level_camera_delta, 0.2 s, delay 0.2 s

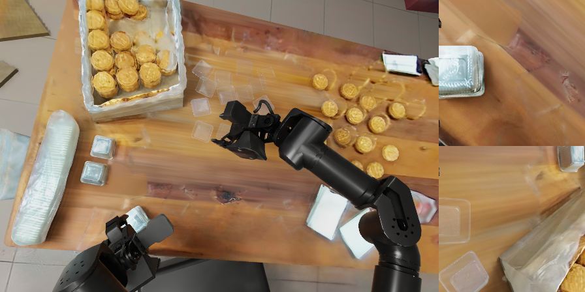R 160 844 234, -60 78 19, 31 0 95, 78. L -79 819 -73, 8 97 25, 58 16 -80, 82. Camera 948, 19 96 20, 98 -19 0

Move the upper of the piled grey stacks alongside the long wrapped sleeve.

R500500500500500500501 L495536503500495500501
